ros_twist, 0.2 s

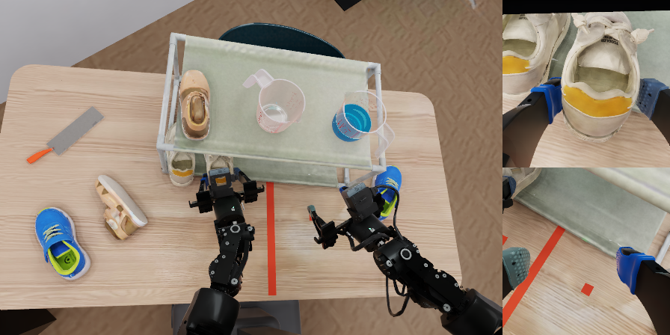R 280 -85 171, 66 35 -66, 47 -88 0, 78. L 357 132 70, 82 15 -56, 21 -98 6, 64. Camera 155 199 864, 27 -17 -95, -2 -99 17

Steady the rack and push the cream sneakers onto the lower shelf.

right_twist: {linear: {x: 0.000, y: 0.000, z: 0.000}, angular: {x: 0.00, y: 0.00, z: 0.00}}
right_gripper: {position: 0.078}
left_twist: {linear: {x: -0.030, y: -0.002, z: -0.004}, angular: {x: 0.01, y: -0.17, z: -0.05}}
left_gripper: {position: 0.023}
